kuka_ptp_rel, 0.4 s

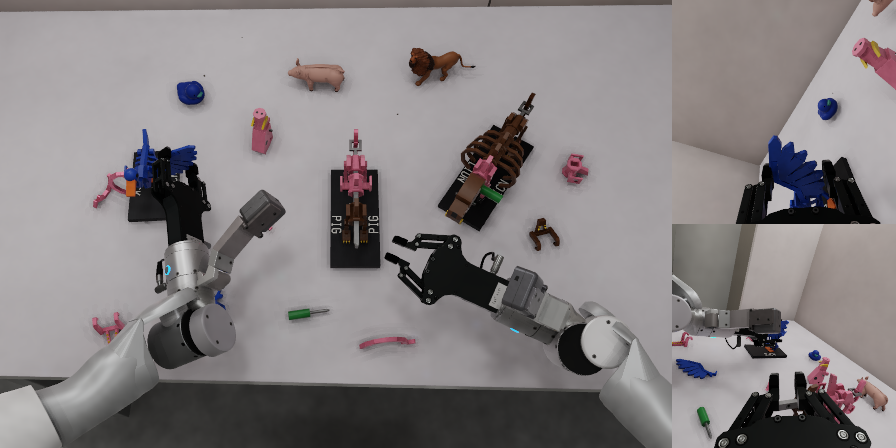R joints 22 52 -56 -95 35 -34 20, 427 -80 159, 43 90 12, 84 -44 30, 15. L joints -39 46 76 -93 -28 36 56, 589 213 101, 98 18 -10, 0 -49 -87, 47. Camera 156 -5 848, 41 0 -91, -3 -100 -1

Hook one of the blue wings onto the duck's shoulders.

R: GRIP(14.8)
L: PTP_REL {A1 -2.13, A2 -2.65, A3 4.75, A4 3.38, A5 4.76, A6 8.15, A7 0.19}
L: GRIP(2.0)
